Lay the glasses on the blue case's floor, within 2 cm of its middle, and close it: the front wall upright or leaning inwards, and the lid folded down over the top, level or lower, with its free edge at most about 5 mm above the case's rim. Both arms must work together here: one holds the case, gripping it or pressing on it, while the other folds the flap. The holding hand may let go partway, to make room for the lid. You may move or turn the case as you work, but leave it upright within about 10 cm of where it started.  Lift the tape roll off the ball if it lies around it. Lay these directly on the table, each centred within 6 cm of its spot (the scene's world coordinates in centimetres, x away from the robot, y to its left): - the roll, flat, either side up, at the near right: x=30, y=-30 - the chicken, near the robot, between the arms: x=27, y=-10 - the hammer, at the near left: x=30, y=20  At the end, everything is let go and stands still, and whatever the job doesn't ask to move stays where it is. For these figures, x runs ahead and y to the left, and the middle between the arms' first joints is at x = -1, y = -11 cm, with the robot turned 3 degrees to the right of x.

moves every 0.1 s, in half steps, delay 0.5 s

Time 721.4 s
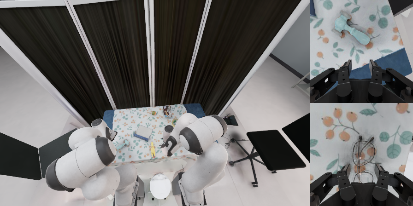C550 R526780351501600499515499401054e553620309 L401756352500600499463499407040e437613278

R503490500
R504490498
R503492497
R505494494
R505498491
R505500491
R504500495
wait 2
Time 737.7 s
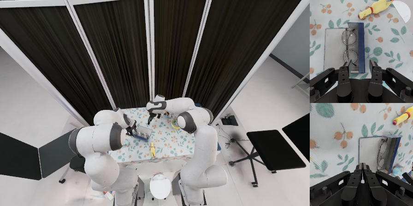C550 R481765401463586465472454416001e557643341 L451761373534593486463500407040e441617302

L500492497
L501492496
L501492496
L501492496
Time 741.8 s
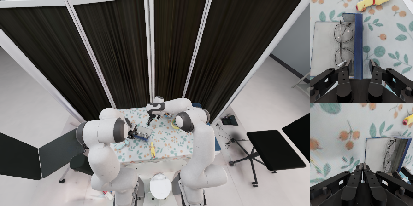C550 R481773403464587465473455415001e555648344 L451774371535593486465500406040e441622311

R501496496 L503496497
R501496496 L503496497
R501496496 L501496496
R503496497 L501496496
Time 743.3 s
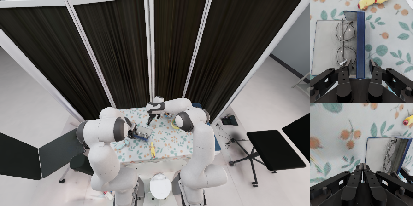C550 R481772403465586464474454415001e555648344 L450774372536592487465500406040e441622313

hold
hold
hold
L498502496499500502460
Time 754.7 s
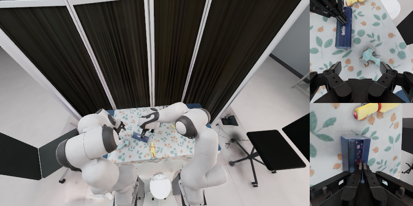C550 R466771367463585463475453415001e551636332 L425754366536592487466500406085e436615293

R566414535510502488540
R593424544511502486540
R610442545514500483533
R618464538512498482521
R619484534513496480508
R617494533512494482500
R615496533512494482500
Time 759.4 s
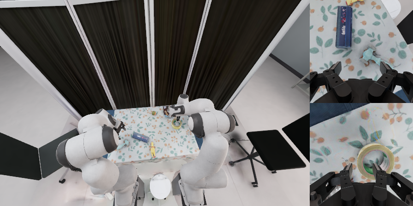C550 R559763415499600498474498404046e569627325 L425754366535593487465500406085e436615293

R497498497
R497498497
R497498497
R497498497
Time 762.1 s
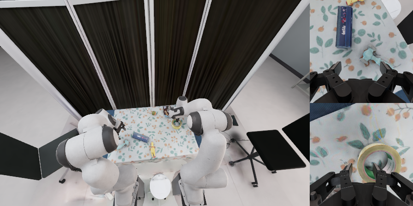C550 R558770416500600499473499404046e569631329 L425754366535593487466500406085e436615293

R506520505
R508514506
R507510508
R507510508
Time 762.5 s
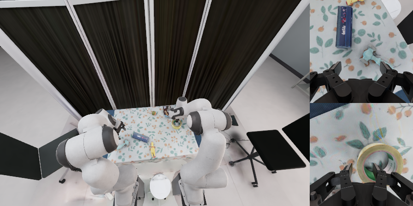C550 R557772416500600499473499404046e569631330 L425754366535593487466500406085e436615293

R507510508
R505510507
R502508507
R501506506
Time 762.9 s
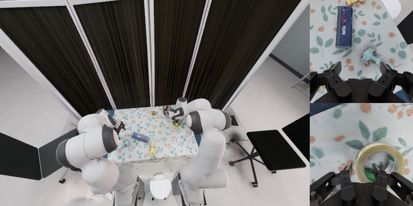C550 R557773415500600499473499404046e569632331 L425754366535593487466500406085e436615293

R501504506
hold
hold
hold
hold
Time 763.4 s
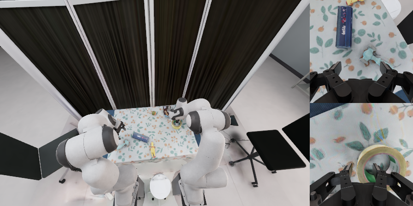C550 R558774416500600499473499404046e569633332 L425754366535593487465500406085e436615293

hold
hold
hold
hold
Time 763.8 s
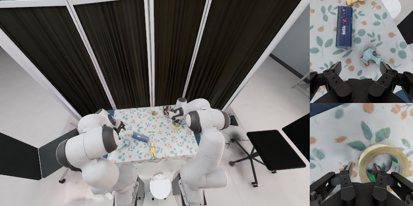C550 R558775417500600499473499404046e569633332 L425754366535593487465500406085e436615293

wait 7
R500498497500500500460
R500498497500500500460
R500498497500500500460
R500498497500500500469
R500498497500500500483
R500498497500500500482
R500498497500500500482
hold
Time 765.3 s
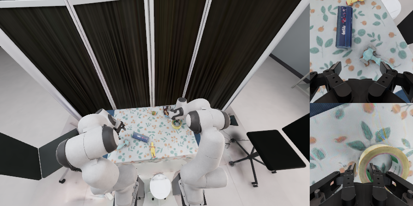C550 R558775417500600499473499404024e569633332 L425754366535593487465500406085e436615293

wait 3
R499468492
R498440486
R493426461
R489420437
R484424418
R479444401
R478462393
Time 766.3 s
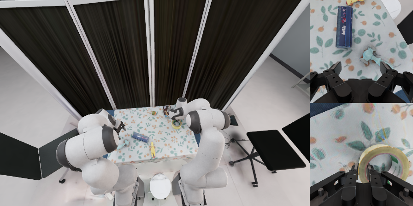C550 R558774417500600499473499404017e569633331 L425754366535593487465500406085e436615293

R477478389
R481486421501504506490
R480488425503504505490
R478486426503504505490
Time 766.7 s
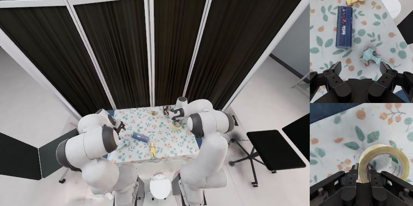C550 R558765410502600500474500403017e568627323 L425754366535593487465500406085e436615293

R474486415503504505490
R476484434503504505490
R477486430503502505490
R476488427505502504490
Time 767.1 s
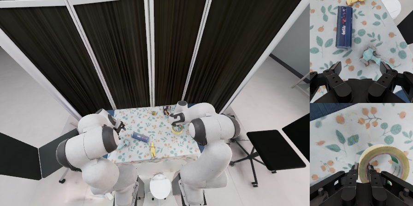C550 R556763395503600498474499403017e567621313 L425754366535593487465500406085e436615293

R476492419505502504490
R475508416505502504490
R475522416505504504490
R479520440503504505490
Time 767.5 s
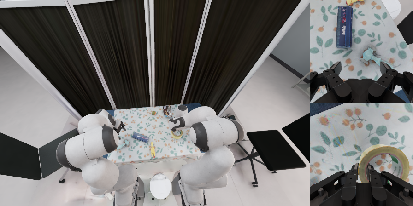C550 R554764384502600498474498403017e565618307 L425754366535593487465500406085e436615293

R484524462502504504490
R487524484
R487528500503504503490
R487538507
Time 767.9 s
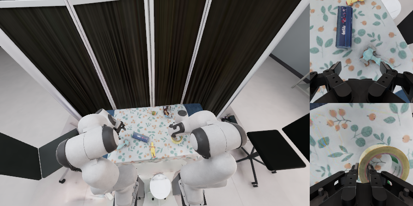C550 R552765372502600498475499403017e564616300 L425754366535593487465500406085e436615293

R487536510
R488530511
R492522514
R495514516
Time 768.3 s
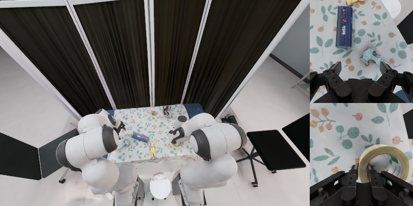C550 R551769364502600498474499404017e564615300 L425754366535593487465500406085e436615293

R495510519502500504526
R495508519502500504526
R495510516500500503526
R497510513499500502519
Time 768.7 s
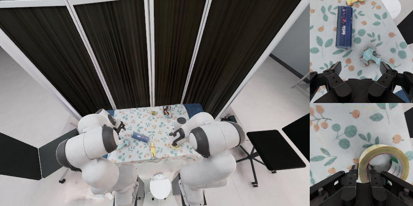C550 R550772363502600499473499404017e564616302 L425754366535593487465500406085e436615293

R497510507499500502507
R497508503
R497504500
hold
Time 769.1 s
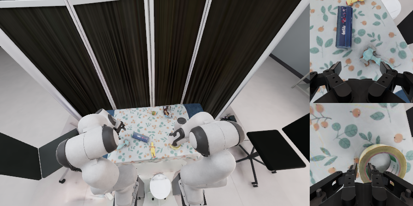C550 R550772364501600500473500404031e564617303 L425754366535593487465500406085e436615293

R501496498
R501494498
R501494498
R501494498
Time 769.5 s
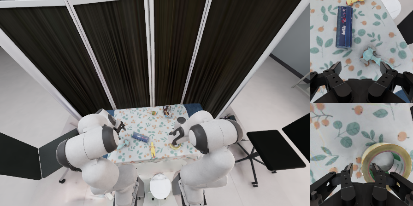C550 R549774366500600499472499404043e564617306 L425754366535593487465500406085e436615293

R501470498
R501446498
R501410498501500498540
R501380496500498497540
R501370493501498496540
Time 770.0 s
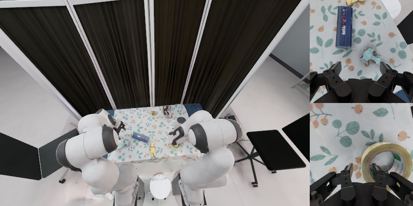C550 R549774366500600499473499404043e564618306 L425754366535593487465500406085e436615293

R502374488503498497529
R501410483503500497517
R503448480501500498506
R505478478
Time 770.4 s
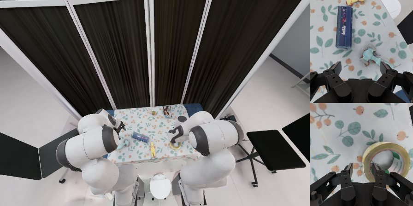C550 R549770367499600499472498404050e564616302 L425754366535593487465500406085e436615293

R506496477
R506502477
R505500478
R504498483
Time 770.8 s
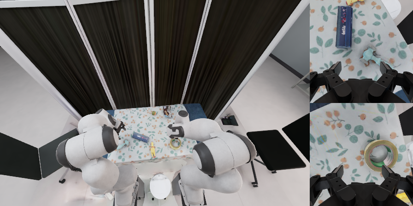C550 R549754368499600500473500404084e563613285 L425754366535593487465500406085e436615293

R503494490
R502492494
R501490498
R503492500
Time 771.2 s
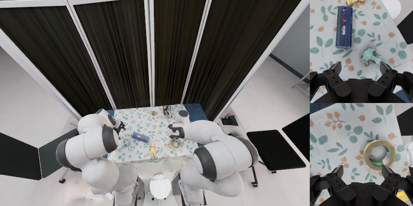C550 R549753367499600500473500404085e563613282 L425754366535593487465500406085e436615293

R503496500
R504500501
R504504501
R502504501
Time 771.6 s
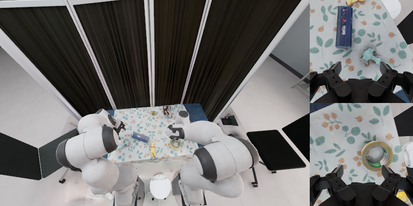C550 R549753365500600499473499404085e563613281 L425754366535593487465500406085e436615293

R500504503
R497504503
R497504503
R497504503
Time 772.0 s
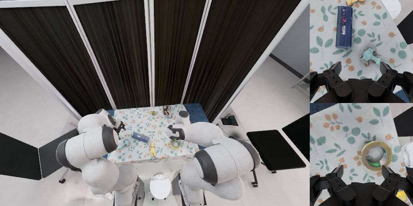C550 R549752365500600500473500404085e562612279 L425754366535593487465500406085e436615293

R497504503
R497504503
R499504502
R500504503
R500504503
R500504503
R500502503
R500502503
R500502503
R500502503
R499502504
R499502504
R499500504
R499500504
R499500504
hold
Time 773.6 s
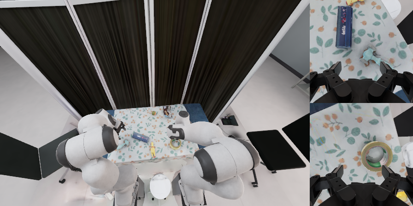C550 R549753365500600499473499404085e562612280 L425754366535593487465500406085e436615293

done
